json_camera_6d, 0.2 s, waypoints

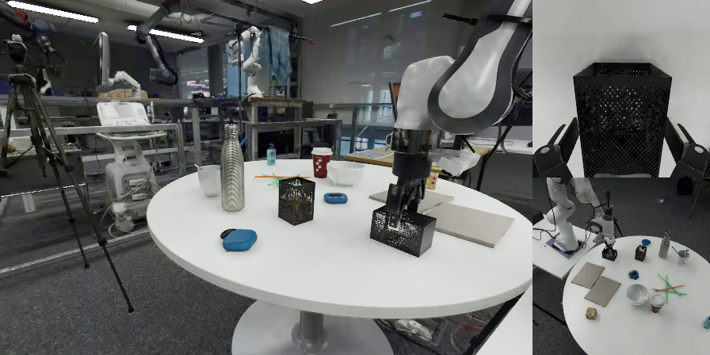R 309 105 585, -1 96 26, 77 -16 62, 87. Camera 300, 1 -97 -26
{"arm": {"position": [0.309, 0.105, 0.585], "rotation": [-0.640, -0.207, 0.740, 0.768, -0.165, 0.619], "gripper": 0.087}}

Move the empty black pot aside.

{"arm": {"position": [0.309, 0.106, 0.586], "rotation": [-0.633, -0.199, 0.748, 0.774, -0.169, 0.610], "gripper": 0.087}}
